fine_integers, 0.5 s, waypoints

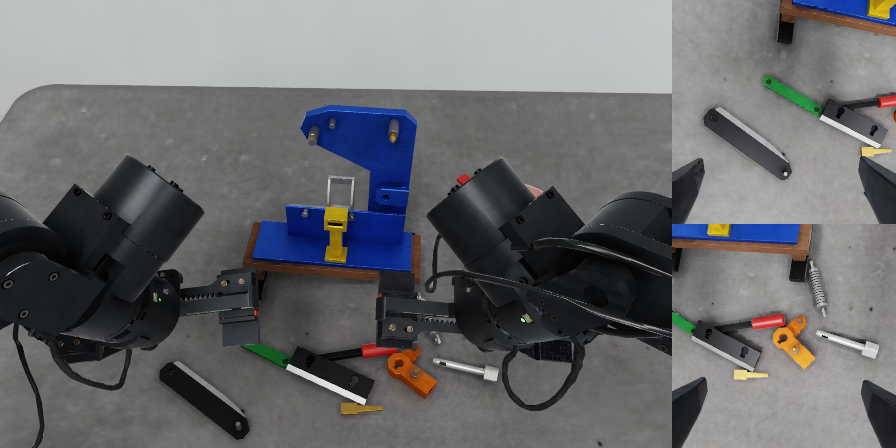R 249 -113 160, 42 18 -89, 2 -98 -19, 89. L 250 124 161, 41 -16 -90, 1 -98 18, 89. Camera -39 -9 618, 67 0 -74, 0 -100 0
24931,-11252,16050,-28825,347,-6431,8940,24951,12410,16104,28993,700,6281,8940

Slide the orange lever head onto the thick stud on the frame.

25400,-11307,13441,-27549,8768,-4996,7174,24993,12472,16106,29020,688,6345,8940
